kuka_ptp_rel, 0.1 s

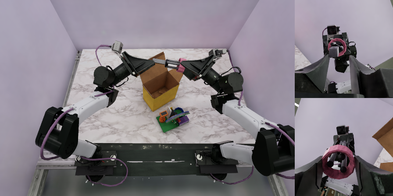R joints 11 72 38 59 -39 87, 312 -103 368, 57 76 31, 43 4 -90, 57. L joints -24 84 48 64 36 -80, 318 30 375, 43 -82 37, -54 9 83, 38. Camera -107 49 848, 48 -1 -88, -1 -100 0

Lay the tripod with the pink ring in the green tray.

R: GRIP(16.8)
L: PTP_REL {A1 -0.34, A2 0.38, A3 0.55, A4 -0.20, A5 -0.33, A6 0.06}
L: GRIP(37.5)
